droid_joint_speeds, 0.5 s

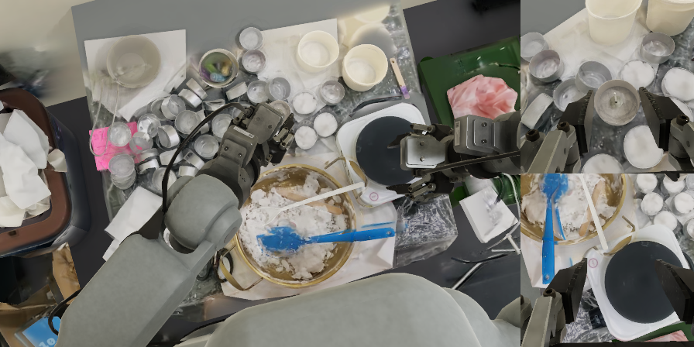R joints -65 -1 -7 127 34 -21 -27, 253 -195 148, 14 46 -88, 97 -24 3, 60. L joints 58 -64 21 -106 -27 41 -12, 390 -60 53, 51 -46 -72, -67 -74 0, 38. Camera 113 32 1289, 15 -3 -99, -22 -98 0

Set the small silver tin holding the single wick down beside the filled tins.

[0.00, 0.00, 0.00, 0.00, 0.00, 0.00, 0.00, 0.40, -0.10, 0.02, 0.14, 0.12, -0.11, -0.12, -0.08, 0.66]
